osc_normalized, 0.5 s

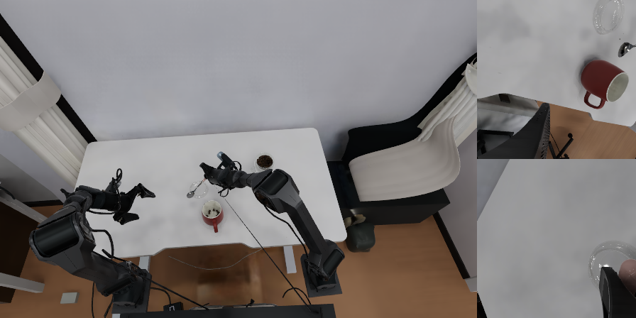R 419 59 127, 52 42 -74, -43 -62 -66, 9. L 257 285 222, 22 -53 -82, 50 -66 56, 99. Camera -163 -49 1139, 54 -2 -84, -7 -100 -2

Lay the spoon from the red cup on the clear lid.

[0.163, 0.053, -0.283, 0.182, 0.280, -0.052, 1.00, 0.000, 0.000, 0.000, 0.000, 0.000, 0.000, -1.00]
